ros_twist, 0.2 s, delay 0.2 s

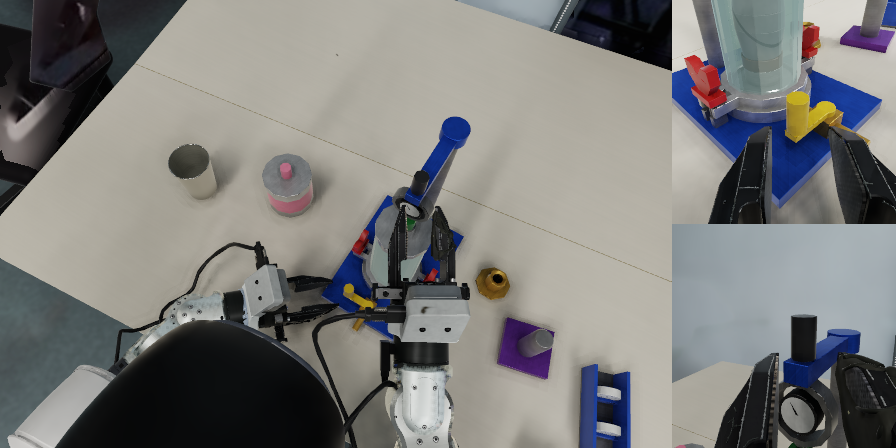R 301 -5 268, 82 48 31, 51 -86 0, 28. L 239 66 50, 69 -70 -17, -71 -70 1, 29. Camera 92 -37 697, 34 21 -92, 52 -85 0

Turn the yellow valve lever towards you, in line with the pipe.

right_twist: {linear: {x: 0.046, y: 0.031, z: 0.023}, angular: {x: 0.00, y: 0.00, z: 0.00}}
right_gripper: {position: 0.028}
left_twist: {linear: {x: 0.038, y: -0.041, z: -0.008}, angular: {x: -0.01, y: -0.03, z: -0.01}}
left_gripper: {position: 0.027}
